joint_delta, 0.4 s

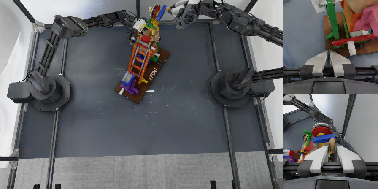R joints -41 -24 29 13 22 -15, 241 -140 325, 47 74 -48, 84 -54 0, 14. L joints 44 49 -20 -56 60 119, 296 -48 21, -36 -67 -65, -77 61 -20, 1. Camera -319 -13 968, 30 1 -95, -2 -100 -1

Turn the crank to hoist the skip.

R499505515513495488486 L501511502509498498499
